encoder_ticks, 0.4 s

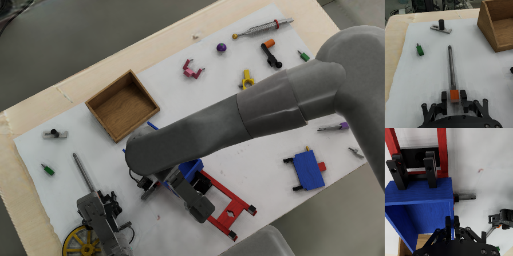R joints 87 8 -114 -80 -20 -31 57, 400 31 92, 8 2 -100, -34 94 -1, 5. L joints 16 13 20 -99 -17 20 20, 439 179 20, 85 0 -53, -1 -100 -1, 23. Camera 189 64 1038, 27 -16 -95, -51 -86 0
3043,2138,747,1136,1822,1699,2702,5,2227,2201,2271,922,1851,2274,2277,23

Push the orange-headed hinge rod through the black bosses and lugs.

3043,2138,747,1136,1822,1699,2702,0,2213,2200,2274,947,1852,2263,2268,19
